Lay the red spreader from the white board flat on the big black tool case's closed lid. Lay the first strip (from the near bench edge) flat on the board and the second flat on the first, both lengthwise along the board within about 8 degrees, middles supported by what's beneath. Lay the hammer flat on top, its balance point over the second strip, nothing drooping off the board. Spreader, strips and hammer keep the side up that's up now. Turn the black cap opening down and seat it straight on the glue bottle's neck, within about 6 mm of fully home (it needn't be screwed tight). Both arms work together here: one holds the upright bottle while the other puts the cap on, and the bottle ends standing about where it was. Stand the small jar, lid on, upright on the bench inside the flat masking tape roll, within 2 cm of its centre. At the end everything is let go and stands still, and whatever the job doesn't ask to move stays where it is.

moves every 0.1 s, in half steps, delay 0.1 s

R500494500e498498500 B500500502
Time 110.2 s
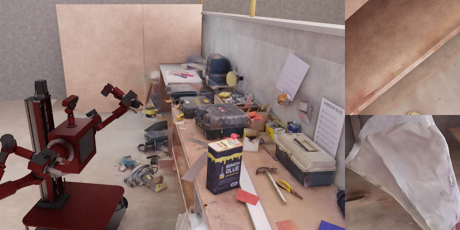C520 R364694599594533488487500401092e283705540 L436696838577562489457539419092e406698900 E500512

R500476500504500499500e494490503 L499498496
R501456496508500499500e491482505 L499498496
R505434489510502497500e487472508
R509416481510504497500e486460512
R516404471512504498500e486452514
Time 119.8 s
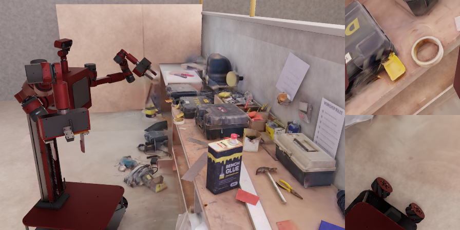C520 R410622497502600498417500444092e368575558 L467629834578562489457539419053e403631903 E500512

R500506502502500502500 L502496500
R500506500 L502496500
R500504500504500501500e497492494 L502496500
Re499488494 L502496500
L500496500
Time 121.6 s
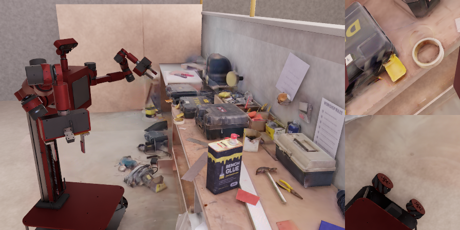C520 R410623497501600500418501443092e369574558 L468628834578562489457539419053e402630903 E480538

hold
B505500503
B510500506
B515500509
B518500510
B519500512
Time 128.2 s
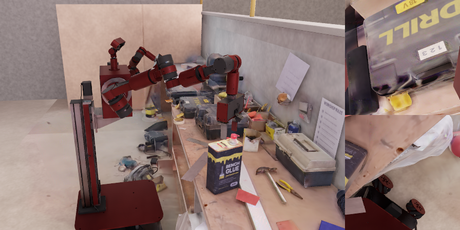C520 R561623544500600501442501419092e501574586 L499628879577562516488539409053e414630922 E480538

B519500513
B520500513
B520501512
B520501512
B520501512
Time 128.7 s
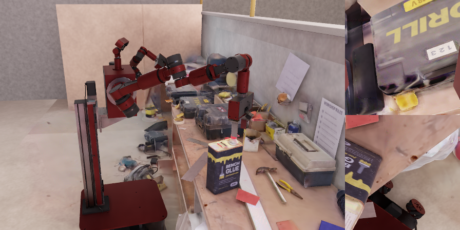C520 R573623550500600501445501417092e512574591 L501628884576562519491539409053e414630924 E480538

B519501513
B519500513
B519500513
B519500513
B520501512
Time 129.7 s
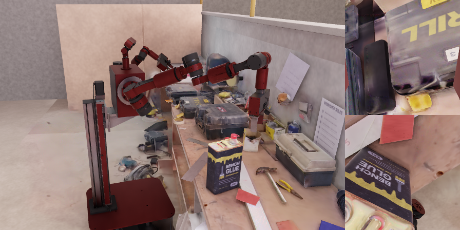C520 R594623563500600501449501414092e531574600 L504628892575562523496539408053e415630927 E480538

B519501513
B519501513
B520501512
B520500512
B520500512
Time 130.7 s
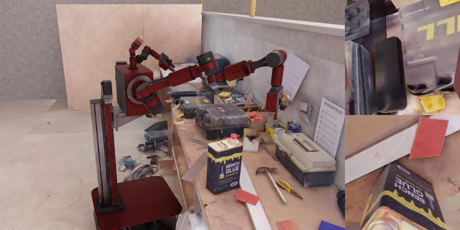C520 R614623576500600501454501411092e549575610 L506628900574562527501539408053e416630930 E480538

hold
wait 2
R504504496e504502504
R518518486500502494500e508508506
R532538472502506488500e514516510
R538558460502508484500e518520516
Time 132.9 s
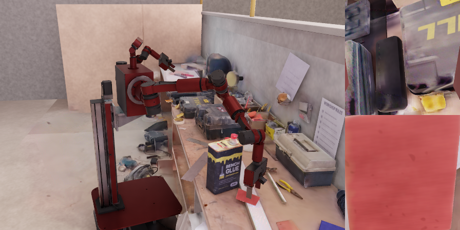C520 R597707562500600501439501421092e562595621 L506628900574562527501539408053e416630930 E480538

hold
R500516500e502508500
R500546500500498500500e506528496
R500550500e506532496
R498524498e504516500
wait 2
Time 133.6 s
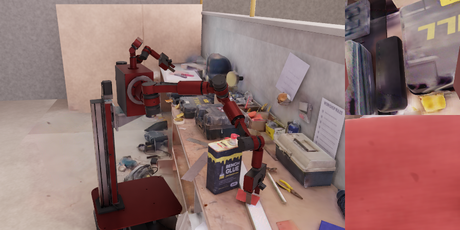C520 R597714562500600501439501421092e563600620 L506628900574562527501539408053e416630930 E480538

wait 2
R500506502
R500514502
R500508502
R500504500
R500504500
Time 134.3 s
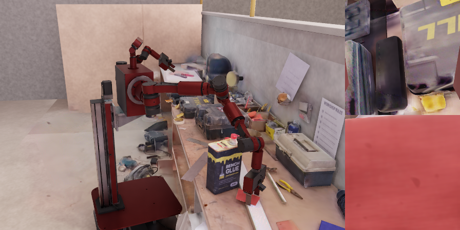C520 R597716563500600501439500421092e563602620 L506628900574562527501539408053e416630930 E480538

R500502500500500500477
R500500500500500500477
R500500502500500500489
R500500502500500500490
R500500500500500500490
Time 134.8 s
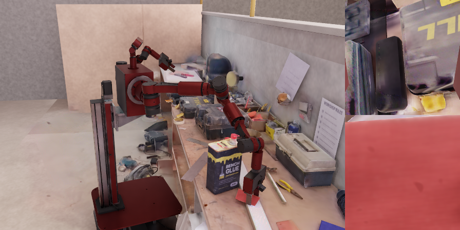C520 R597716562500600501439500421080e563602620 L506628900574562527501539408053e416630930 E480538

R502490500
R500478500
R500476500
R502476500
R500476500
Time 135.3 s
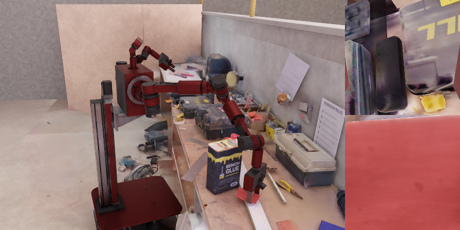C520 R597713562500600500439500421080e563599620 L506628900574562527501539408053e416630930 E480538

R500476502
R502486502
hold
hold
hold
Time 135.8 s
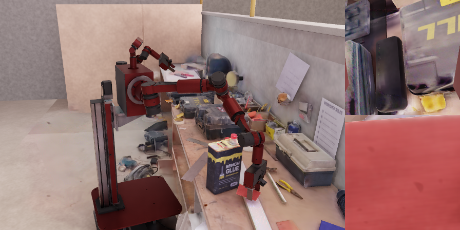C520 R597709562500600500439500421080e561594619 L506628900574562527501539408053e416630930 E480538

R516478506502496496490e494484496
R554426519508490492490e482456482
R584366525514484488490e466432464
R582332519512480486490e454422456
R556338509506484488490e452430457
R530388500504490492490e466454472
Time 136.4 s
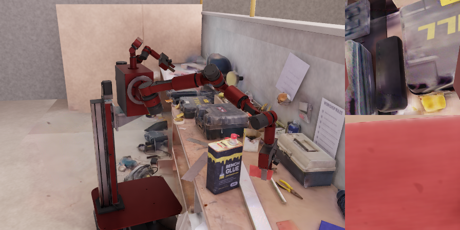C520 R613680567508599509450511414080e556584614 L506628900574562527501539408053e416630930 E480538

R510456498e486486488
R500494498
hold
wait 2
R510496516e504496512
R535490562498494502490e514492536
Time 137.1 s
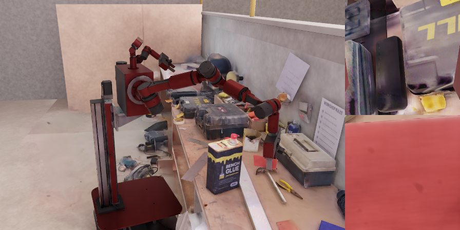C520 R615670567510599510453514413080e553578615 L506628900574562527501539408053e416630930 E480538

R565482625496486504490e523486570
R584476687494482504490e529482602
R588478743492478504490e531482630
R576482789492472504490e525488652
R549490824492470504490e515496668
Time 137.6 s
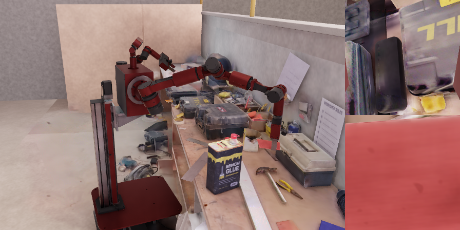C520 R633665614505600507465508407080e558575635 L506628900574562527500539408053e416630931 E480538

R515500846490470504490e500502676
R498504702494480502490e497506600
R476508702496480502490e489510600
R439516797494478502490e471516648
R402522827494474502490e456518660
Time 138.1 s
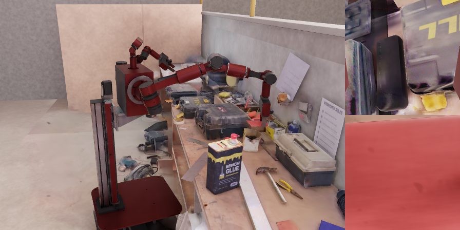C520 R633666697501600501487501401080e556576676 L506628900574562527501539408052e415630931 E480538

R379524793496474502490e449520642
R371522749500478500490e445518619
R378518695502484500490e449514593
R400512641502488502490e459514567
R441508577500492502490e477512540
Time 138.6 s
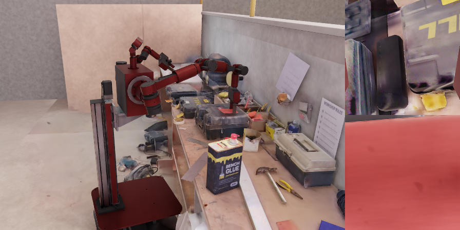C520 R604671756500600500504500400080e546580706 L505628901573562527501539408052e415630931 E480538

R480504526e492504514
R496500504
hold
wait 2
R500508500
R500518500
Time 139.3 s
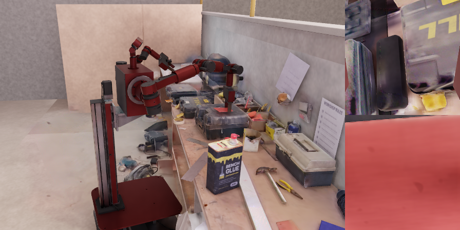C520 R599672763500600500507500400081e543582710 L505628901573562527501539408052e415630931 E480538

R500520500
R500518500
R500512500
R500508500
R500508500
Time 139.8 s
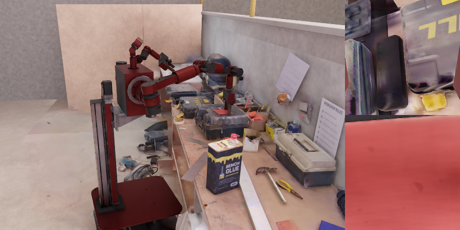C520 R599676763500600500507500400081e544584710 L506628901573562527501539408052e415630931 E480538

R500504500500500500514
R500502500500500500512
hold
hold
hold
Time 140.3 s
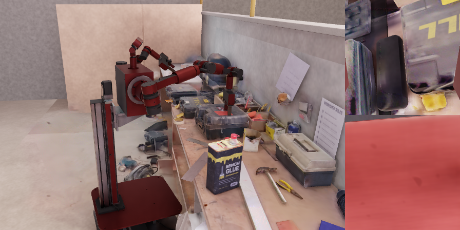C520 R599677763500600500507500400092e544584710 L506628901573562527501539408052e415630931 E480538

hold
R500490500
R498480500
R500478500
R500478500
R500482500500500500492
R500484500500500500492
R500486500
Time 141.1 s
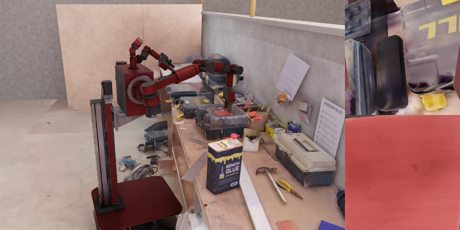C520 R599672763500600500507500400086e543582710 L506628901573562527501539408052e415630931 E480538

R500486500
R500492500
hold
hold
hold
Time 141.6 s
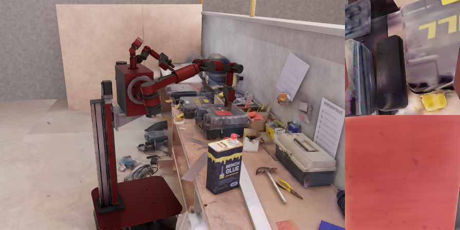C520 R599670763500600500507500400085e543580708 L506628901573562527501539408052e415630931 E480538

R504500490500504500500e500490494
R519500460500512498500e506474476
R535500426500520496500e511454454
R539500399502528496500e513442436
R530498386504532496500e509430424
R514496384506530498500e503428416
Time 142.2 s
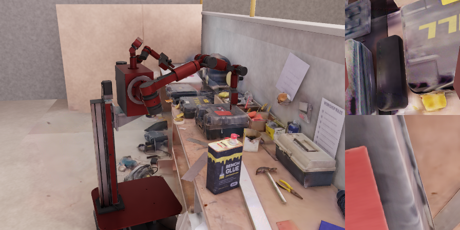C520 R605671745502600500489501401085e545572699 L505628901573562527501539408052e415630931 E480538

R499494396508528498500e499432416
R489494414508524498500e495442422
R485494436506518498500e493456436
R488496464504510500500e495474462
R496498488e498490486
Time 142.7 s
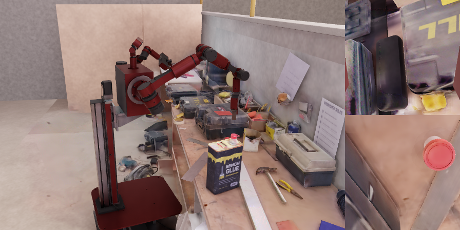C520 R604670722504600506467507406085e544557680 L506628901574562527501539408052e415630931 E480538

hold
hold
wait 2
R500504492500504500500e500498496
R498520476502514500500e502498486
R495540452502526500500e508498474
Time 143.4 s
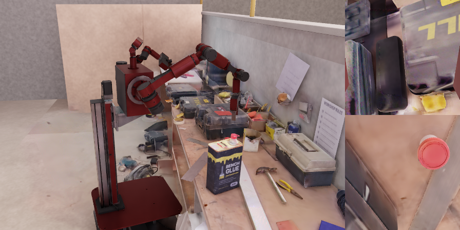C520 R603671720504600506464507407085e545556677 L506628900574562527501539408052e416630931 E480538

R487556428502536502500e512500464
R479570410502546504500e515502454
R467578396502556504500e517504446
R449582385502562504500e517504438
R431584381502568504500e515506434
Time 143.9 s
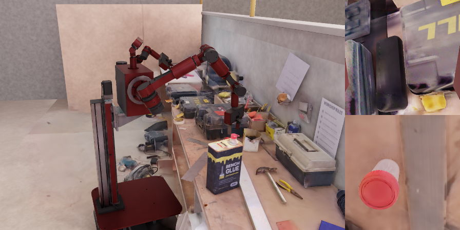C520 R596692694505600506424507436085e548557664 L506628900574562527501539408052e416630931 E480538

R415578381502570504500e513508430
R401568385502572506500e511508428
R389558393500572506500e509510428
R381546405498570506500e507512430
R381534421498564506500e505512434
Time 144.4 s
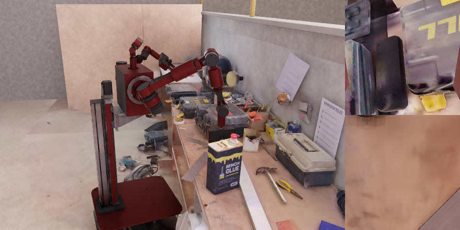C520 R571708666504600504400504494085e551559648 L506628900574562527501539408052e416630931 E480538

R387522437498558506500e503512442
R399512451498550504500e501510448
R416504463498542504500e499510452
R436500473498534504500e498506466
R464498488500518502500e498504482
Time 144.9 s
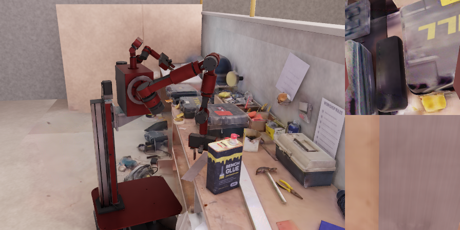C520 R544713652500600500409500542085e551562634 L506628900574562527501539408052e416630931 E480538

R490498496e500500492
hold
hold
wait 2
R496516502500498500500e514520502
R492544506e536554498
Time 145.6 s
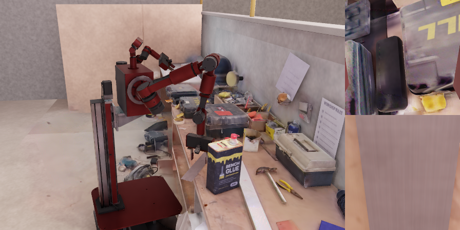C520 R541713651499600501411499546085e552563632 L506628900574562527501539408052e416630931 E480538

R488550504500498500500e538562494
R492524500e518532496
R496504500
hold
hold
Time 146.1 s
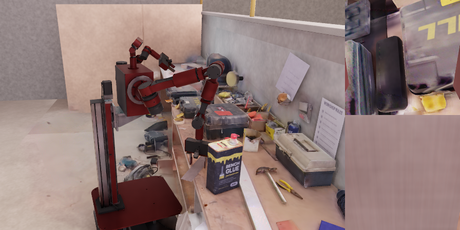C520 R539720651499600500411499545085e557572631 L506628900574562527501539408052e416630931 E480538

hold
R500504500
R498510502
R498508500
R498506500
R500502500500498500468
R500500500500500500468 B500500500
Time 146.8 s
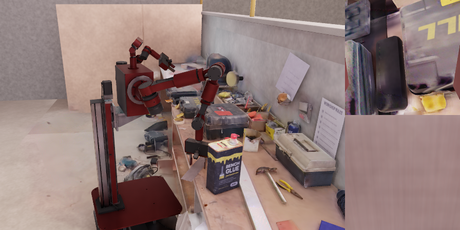C520 R539721651500600500411500545075e558573631 L506628900574562527501539408052e416630931 E480538

R500500500500500500488
R502498500500500500488
R500496500500500500489
hold
hold
hold
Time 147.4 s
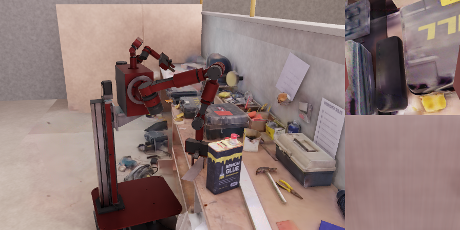C520 R540721651500600501411500545065e557572631 L506628900574562527501539408052e416630931 E480538

R500490500
R500480500
R500478502
R500478502
R502478500
R502478500
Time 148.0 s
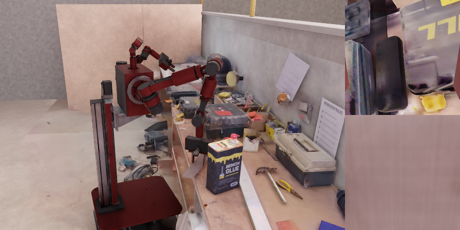C520 R540716651500600501411500545065e554567632 L506628900574562527501539408052e416630931 E480538

R500486502
R500496502
hold
hold
R504496500e498494508
R512484502500496500490e486478514
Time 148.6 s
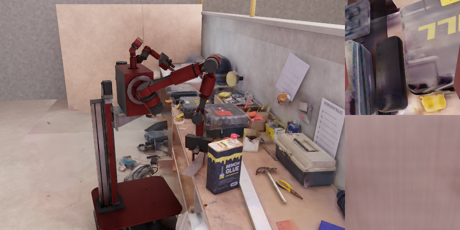C520 R540714652500600501411499545065e551562633 L506628900574562527501539408052e416630931 E480538

R522466506500492498490e472458518
R532448508500492498490e456438522
R540428506500492498490e436422525
R542412504500492496490e418414527
R542396504500490494490e402410531
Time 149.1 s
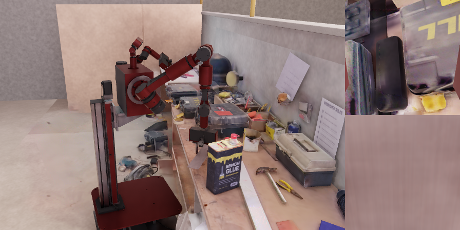C520 R547701653501600501408500539065e540549638 L506628900574562527501539408052e416630931 E480538

R538382502500496494490e384410531
R534370498500496492490e370416529
R524362496500496490490e358426527
R512358498500498490490e350438524
R498360496502500490490e350454520
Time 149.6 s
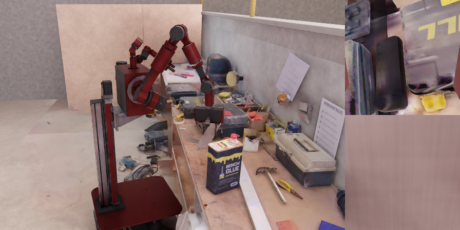C520 R554663653507600502406506534065e504527646 L506628900574562527501539408052e416630931 E480538

R488366494504502490490e354468516
R480378496504502490490e366482515
R474396498504502492490e382492515
R474416498504502492490e404500511
R478438498502502494490e428502507
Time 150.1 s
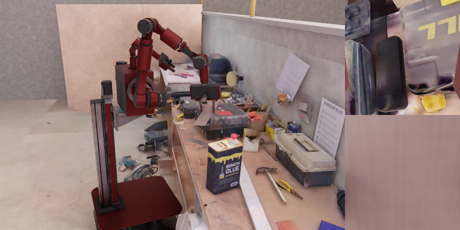C520 R549635652514599505407511536064e473521650 L506628900574562527501539408052e416630931 E480538

R486464498e458502506
R496488500e484502502
hold
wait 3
R506498496502500500490e502500492
R522494488504502500490e520498486
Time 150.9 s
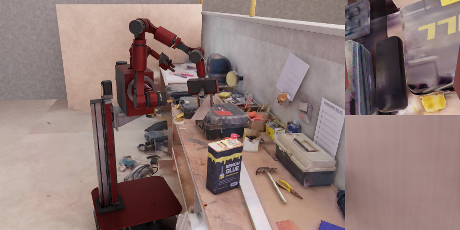C520 R547628652516599506408513537064e466521650 L506628900574562527501539408052e416630931 E480538

R546492476506504500490e546498482
R568492461508504500490e570500477
R585496445510506502490e592504469
R599502425510508502490e610510463
R607512405508508502490e622522457
